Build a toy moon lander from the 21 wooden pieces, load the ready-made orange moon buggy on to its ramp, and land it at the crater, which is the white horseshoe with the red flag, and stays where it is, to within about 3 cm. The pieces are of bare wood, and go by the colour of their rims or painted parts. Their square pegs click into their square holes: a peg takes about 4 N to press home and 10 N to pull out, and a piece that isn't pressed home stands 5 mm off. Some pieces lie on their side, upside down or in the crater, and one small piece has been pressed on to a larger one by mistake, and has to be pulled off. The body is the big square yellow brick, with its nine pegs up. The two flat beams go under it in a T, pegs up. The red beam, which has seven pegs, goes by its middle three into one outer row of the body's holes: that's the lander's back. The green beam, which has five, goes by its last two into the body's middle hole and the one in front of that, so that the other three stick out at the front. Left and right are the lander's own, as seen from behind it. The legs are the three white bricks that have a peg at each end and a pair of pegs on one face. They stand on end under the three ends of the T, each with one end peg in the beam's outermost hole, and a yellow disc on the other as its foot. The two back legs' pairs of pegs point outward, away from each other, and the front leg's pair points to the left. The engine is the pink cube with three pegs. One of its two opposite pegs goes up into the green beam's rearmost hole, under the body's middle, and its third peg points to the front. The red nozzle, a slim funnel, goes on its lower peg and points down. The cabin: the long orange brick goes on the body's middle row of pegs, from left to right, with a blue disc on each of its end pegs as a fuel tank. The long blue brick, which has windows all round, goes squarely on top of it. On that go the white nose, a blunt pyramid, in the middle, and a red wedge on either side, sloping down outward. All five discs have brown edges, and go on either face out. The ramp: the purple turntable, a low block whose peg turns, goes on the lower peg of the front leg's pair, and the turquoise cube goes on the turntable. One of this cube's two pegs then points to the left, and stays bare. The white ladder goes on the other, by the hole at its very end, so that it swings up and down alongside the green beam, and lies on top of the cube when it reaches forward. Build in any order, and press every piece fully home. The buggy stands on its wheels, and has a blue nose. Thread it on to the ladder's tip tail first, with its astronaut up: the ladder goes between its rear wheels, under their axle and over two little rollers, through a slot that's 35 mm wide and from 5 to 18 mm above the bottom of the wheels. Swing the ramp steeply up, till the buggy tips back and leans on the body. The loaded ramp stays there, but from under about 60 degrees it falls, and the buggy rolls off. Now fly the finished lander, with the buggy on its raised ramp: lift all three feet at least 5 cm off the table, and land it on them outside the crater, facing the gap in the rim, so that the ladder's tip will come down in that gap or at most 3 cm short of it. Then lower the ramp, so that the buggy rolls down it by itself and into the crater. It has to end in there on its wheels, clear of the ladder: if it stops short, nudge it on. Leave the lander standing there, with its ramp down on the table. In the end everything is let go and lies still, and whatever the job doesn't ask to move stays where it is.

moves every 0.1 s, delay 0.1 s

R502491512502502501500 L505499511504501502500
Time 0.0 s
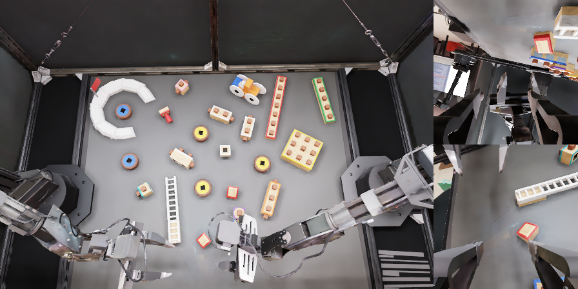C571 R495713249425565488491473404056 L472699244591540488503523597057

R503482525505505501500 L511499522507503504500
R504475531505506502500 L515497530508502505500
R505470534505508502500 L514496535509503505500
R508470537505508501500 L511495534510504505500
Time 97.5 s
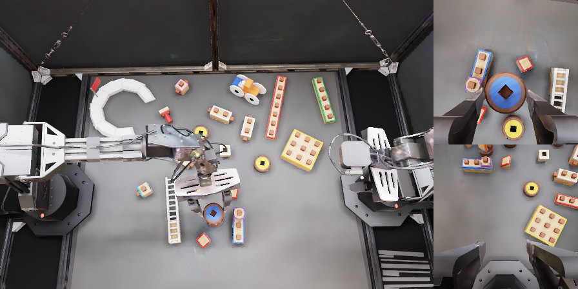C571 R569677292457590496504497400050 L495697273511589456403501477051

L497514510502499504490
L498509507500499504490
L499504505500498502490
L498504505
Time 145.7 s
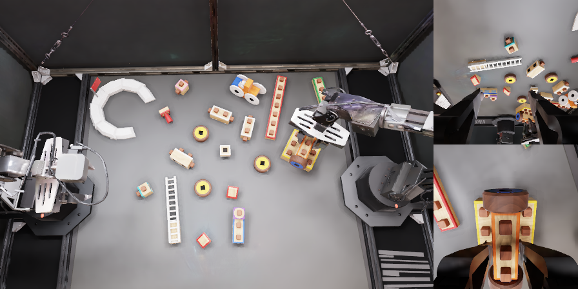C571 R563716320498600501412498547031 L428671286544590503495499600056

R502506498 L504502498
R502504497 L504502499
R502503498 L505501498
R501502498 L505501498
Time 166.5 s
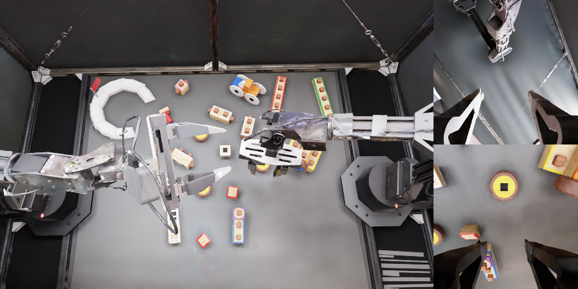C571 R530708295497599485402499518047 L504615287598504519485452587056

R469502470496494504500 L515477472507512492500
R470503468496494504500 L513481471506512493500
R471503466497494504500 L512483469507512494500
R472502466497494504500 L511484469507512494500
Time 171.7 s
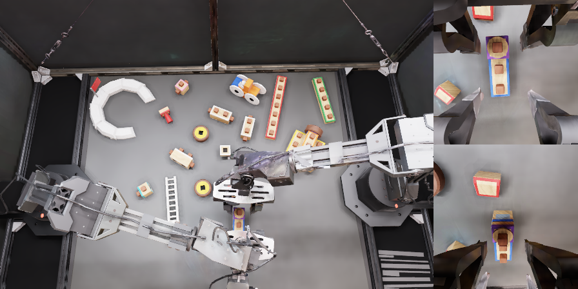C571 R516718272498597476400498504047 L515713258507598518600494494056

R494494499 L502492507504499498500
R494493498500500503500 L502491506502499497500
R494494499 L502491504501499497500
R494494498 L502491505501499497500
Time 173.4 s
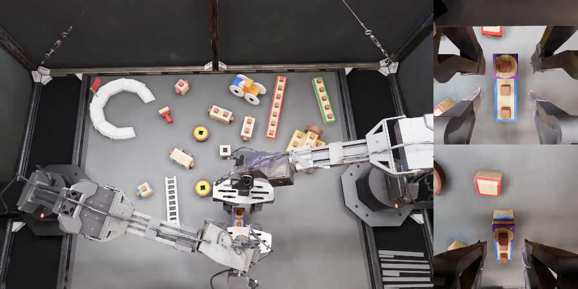C571 R516718272497597476400498504047 L513719263502596528600499497056

R496495499 L503483501499500496500
R495494499 L503484501499500496500
R495495500 L503483501499500496500
R495495499 L503483501498500496500
R495495499 L503482501499500497500
R495494499 L503481501499499496500
R496496499 L504483502499499496500
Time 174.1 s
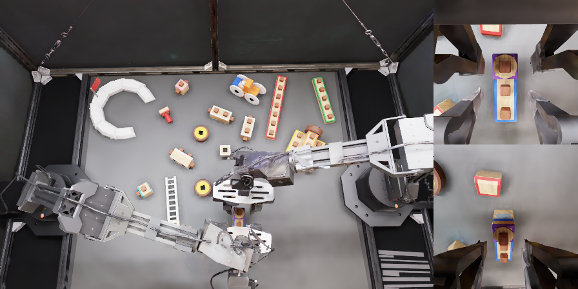C571 R515718272497597476400498504047 L513720263502596528600499497056

R495494498 L504482501498499496500
R496495500 L504482501499500496500
R496495500 L504482501499500496500
R497496499 L504482501499500496500
R496495500 L504482500498500496500
R497496500 L504482500498500496500
R497495500 L504482502499499496500
R498496500 L504483502499500496500
R498496499 L505482501499500496500
R498497499 L504483501499500496500
R498497500 L505482501499500496500
R499498500 L505482501499500496500
R500498500 L505481500498500495500
L505483501499500495500
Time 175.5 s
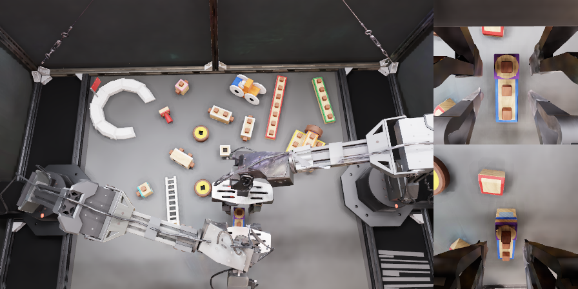C571 R515717272496597476400497504047 L513720263502596528600499497056

R499497500 L504482501499500496500
R500497500 L503483501499499496500
R499497501 L504482502499499496500
R500498501 L503483501499500496500
R499498500 L504483501499500496500
R499497501 L504482502499500496500
R500498500 L503482501499500496500
R499497500 L503482500499500496500
R499498501 L504482501499500496500
R499498500 L504482501499500496500
R499497500 L504489504499500496500
L505495507499499496500
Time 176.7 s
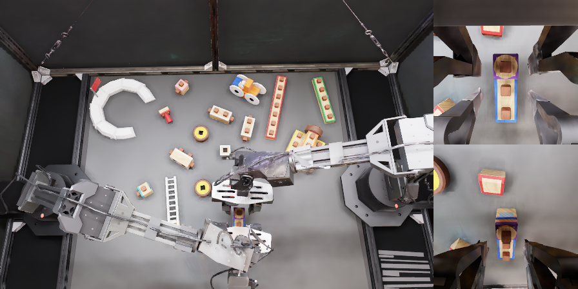C571 R514717272496597476400497504047 L513720263502596528600498497056

L504495507499499497500
L504495507499499497500
L503497508499499497500
R500498500 L504497507499500497500
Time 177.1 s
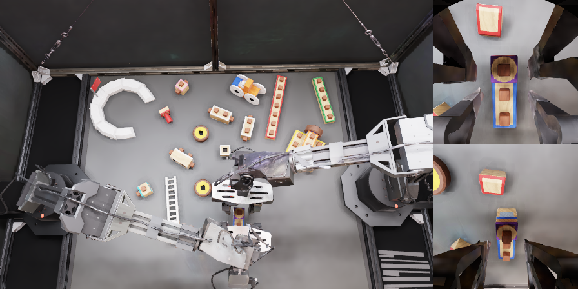C571 R514717272496597476400496504047 L514722264503596528600498497056

L504493506499499496500
L504492505499500496500
L503493506499499497500
L504493507499499497500
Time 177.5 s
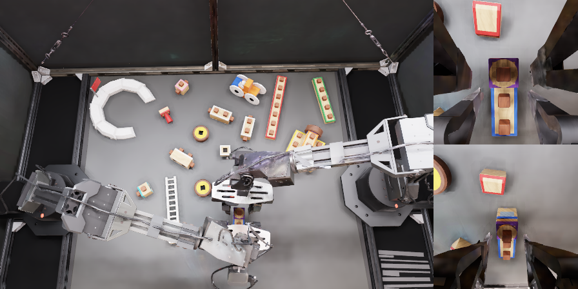C571 R514717272495597476400496504047 L514725264503596528600498496056

L504494507499499497500
L504491506499499496500
L503490504499499496500
L503487504499499497500
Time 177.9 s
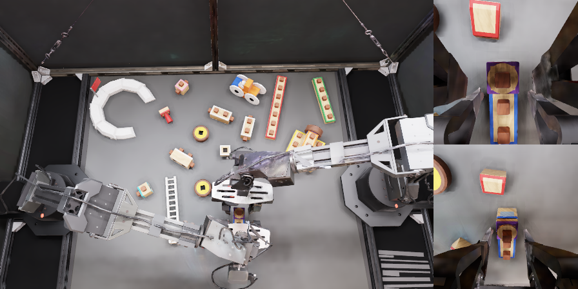C571 R514717272495597476400496504047 L514727265503596527600498496056

L504485503499499497500
L504484503499499497500
L504485503499499496500
L505485504499499496500
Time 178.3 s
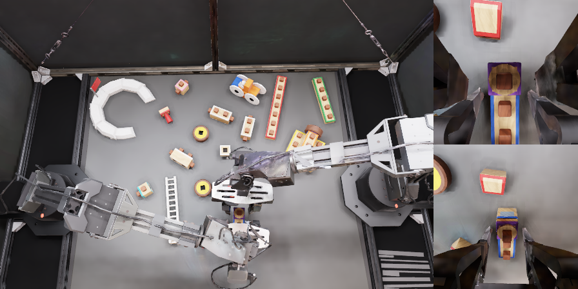C571 R514717272495597476400496504047 L514728265503596528600498497056

L505484503499499496500
L504484504499499497500
L505484504499499496500
L504485504499499496500
L505484504499499496500
L504483503499499496500
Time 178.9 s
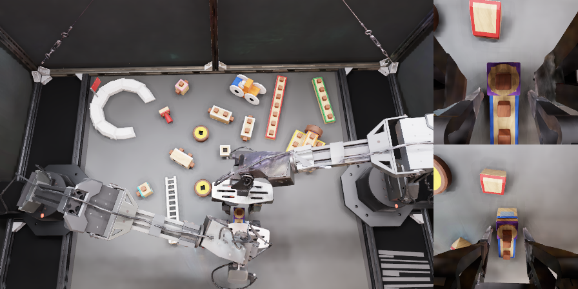C571 R514716272495597476400496504047 L514728265503596527600498497056

L504484503499499497500
L503484502499499497500
L504485502499500497500
L504485503499499496500
L505484504499499496500
L504484502499500497500
L504484503499499497500
L505483503499499496500
L505484503499500496500
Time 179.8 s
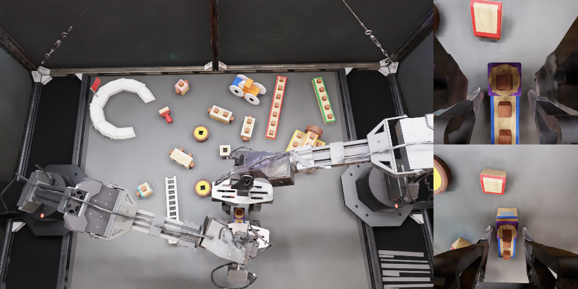C571 R514716272495597476400496504047 L514728265503596528600498497056

L506483503499499496500
L505483503499499496500
L505484503499499496500
L505484503499499496500
L505484504498499496500
L504484503499500496500
L505484503499499496460
L504483503499499497460
L504483504499499497460
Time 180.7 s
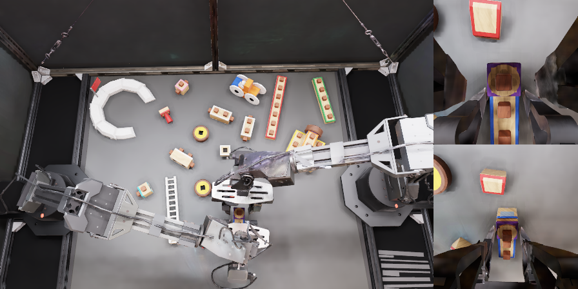C571 R514716272495597476400496504047 L514728265503596527600498497043

L505483502499499496470
L506483502499500496470
L505484503499499496470
L506483503498499496490
L505482503498499496490
L505482502499499496490
L505483503499500496490
L505484503499500496490
L506482503499499496490
L505482502499499496490
R499498500 L505483502499500496490
L506483503498499496490
L506483503499499496490
L505483502499500496490
L505483502499500496490
L506483502499499496490
L505483503499499496490
L505482501499500496490
L506482502499500496490
L506482502499500496490
L505484503499499496490
L505483503499499496490
R502507498 L505483502499500496490
R504512498500501498500 L506482502499499496490
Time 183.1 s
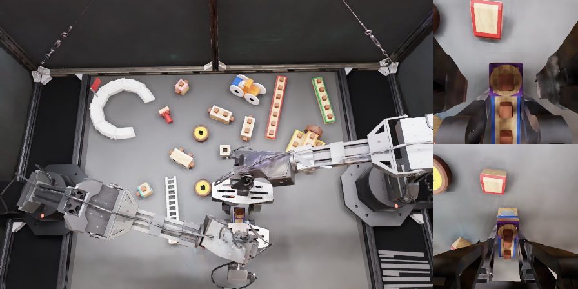C571 R514716272495597476400496504047 L514728266503596528600498497031

R504513498 L505484502499499496490
R503514499 L505483503498499496490
R503515498 L506483502498500496490
R501514498 L505482503499499496490
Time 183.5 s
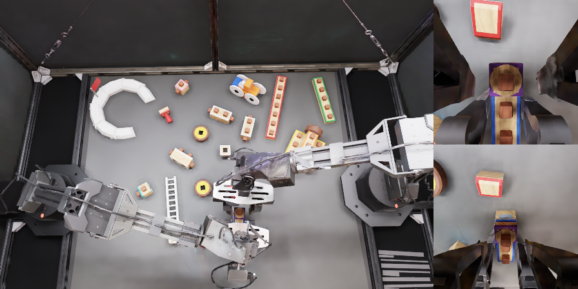C571 R515719272495597476400496505047 L514728266503596528600498497031

R502514498 L505482503499499496490
R503514497 L505482503499499496490
R502514497 L505483502499500496490
R502511497 L506483502499500496490
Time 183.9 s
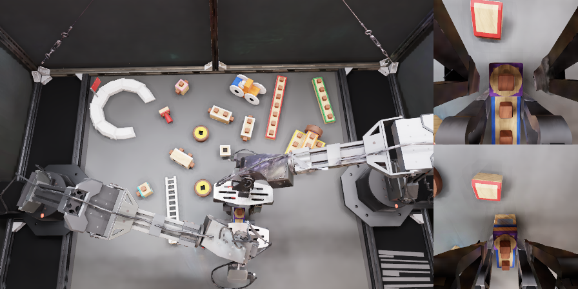C571 R515722272495597476400496505047 L514728266503596528600498497031

R502509498 L506482502499500496490
R501506497 L505482502499499496490
R502506498 L505483503499499496490
R502506497 L505482503498499496490
R502506497 L506482503498499496490
R502506498 L505483503499499496490
R502506498 L505482503499499496490
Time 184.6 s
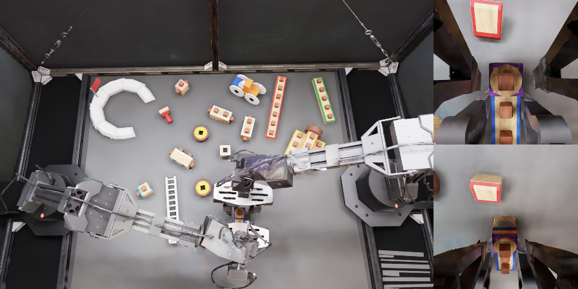C571 R515723272495597476400496505047 L514728266503596528600498497031

R502504498 L505483504499500496490
R501504498 L505483501499500496490
R501503498 L505483503499499496490
R501503498 L505482501499500496490
R501503497 L506482503499499496490
R501503497 L506483502499500496490
R501503497 L506483502498500496490
R501503498 L506482503498499496490
R500502499 L505482503499499496490
R501502499 L506483502499499496490
L505483503499500496490
R501501499 L504483502499500496490
R501502498 L505483503499499496490
R500502498 L505483502499499496490
R501502499 L505483501499500496490
L505483503499499496490
R501502498 L505483503499499496490
R500502498 L505483503499499496490
R501503499 L505483503499500496490
L505483501499500496490
R501501498 L505484503498499496490
R501502499 L505484502499499496490
L505483503499499496490
R500502499 L505484503499499496490
L505483502498499496490
L505482502499499496490
L506483502499500496490
L505483503499499496490
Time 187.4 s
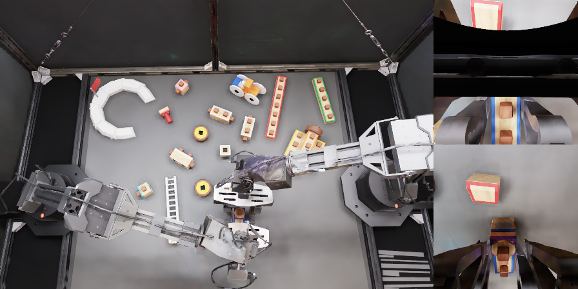C571 R516725271496597476400497505047 L514728266503596528600498497031

L504483502499499496490
L505482503499499496490
L505484503499499496490
L505482501499500496490
L505483502498500496490
R500500499500500499460 L505483502498499496490
R500500500500501499460 L505483502499499496490
R500499499500500500466 L505483503499499496490
R501499499499500500470 L504483503499499497490
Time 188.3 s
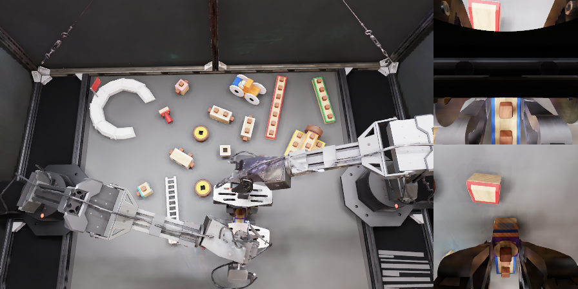C571 R515725271496597476400497505030 L514728265503596527600498496031

R501499499499500499470 L504483503499499496490
R501500500500500499470 L504482503499499496490
L504483503499499496490
L503483502499499497490
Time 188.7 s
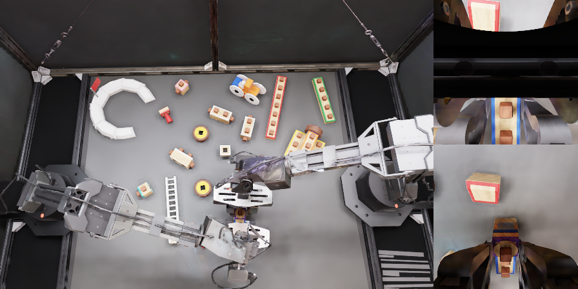C571 R516725271497597476400498504030 L514728265504596527600497496031

L503482503499499497490
L504483502499499496490
L503484503499499497490
L503483503499499497490
L503483503499499497490
L503484503499499497490
L504483503499499497490
L503482502499499497490
L503483503499499497490
L503482502499499497490
L503484503499499497490
L503484503499499497490
L503484502499499497490
L503482502499499497490
L504483504499499496490
L504483503499499497490
R494493498499501503490 L499492499497498499490
R488485496498501505490 L494500493494497502490
R488481492496502505490 L491507491492496503490
R487478489494503506490 L487513488492496505490
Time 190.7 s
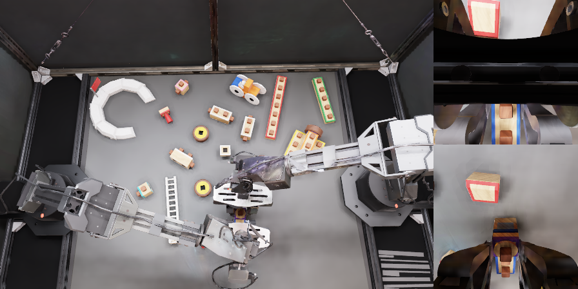C571 R516724271497597476400498505030 L514728265503596526600497497031

R486478490493504506490 L486516487492497505490
R485478491491505507490 L484519487492496506490
R488482492496503505490 L484519488493497506490
R491484491500502504490 L485519489495498506490
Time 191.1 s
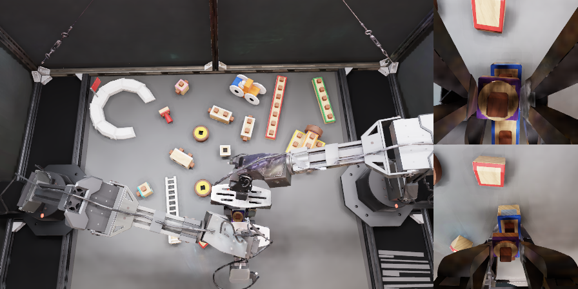C571 R513720268494595469400497509030 L514728264501598520600498501031

R490484492498502506490 L485518489496499506490
R491484492494502508490 L485516489497499505490
R490483490496501508490 L485518490497499506490
R489483489500500508490 L486516490497500505490
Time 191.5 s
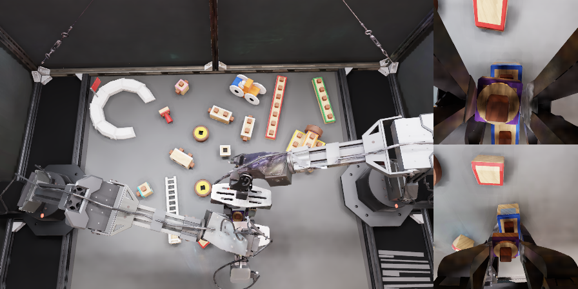C571 R513719267493594468401497511030 L513729264501598518600499502031

R489485491498500505490 L485517490497500505490
R490490492495500501490 L485518491498500506490
R489487490497500502490 L486518491497500505490
R490486488500499504490 L486517491497500505490
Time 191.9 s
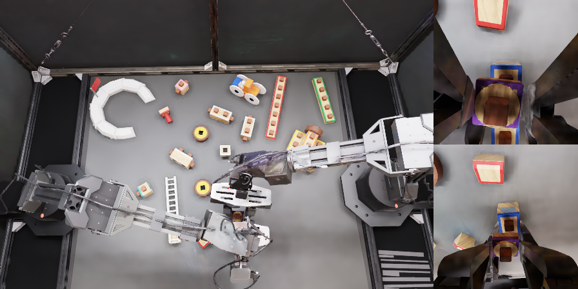C571 R513718267494594466401497511030 L513729263501598518600499502031

R496493494503498503490 L489511492498500504490
R501501500504497502490 L493505494499501502490
R503503504504497501490 L495502494499501501490
R503503503502498501490 L495502493
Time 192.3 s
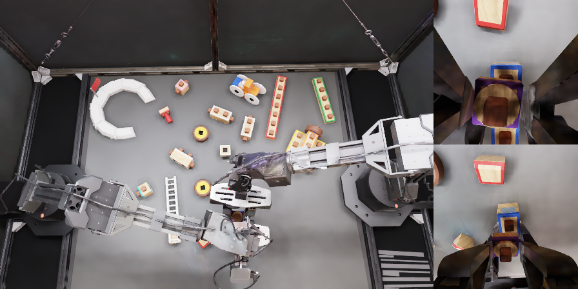C571 R513718268495595469401498510030 L513729263501598518600499502031

R505504507504498500490 L497499497501501500490
R506503510504498499490 L499495499502502499490
R505503512505498499490 L500494501502502498490
R506503509504498499490 L501492502502502498490
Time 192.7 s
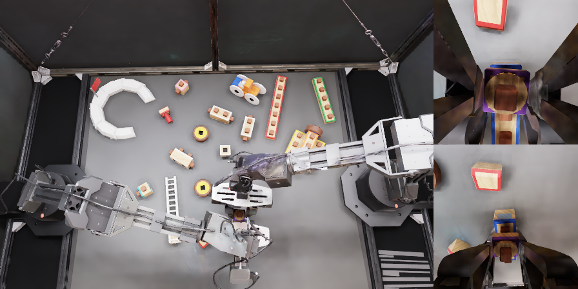C571 R515719270497596473400499507030 L513729263501598520600499501031

R504502508503499499490 L501493502
R502500506 L502491501501501498490
R500500504 L504487504502501497490
R500500503 L504485503502502496490
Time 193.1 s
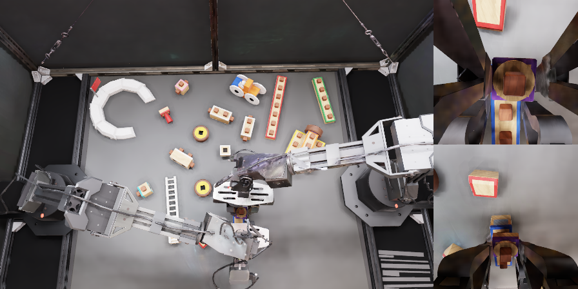C571 R516720271499597475400500505030 L513729263502598521600498500031

R498500503 L505484504502502496490
R498499503 L504485503501501497490
R498500503 L504485504
R499500503 L503487502
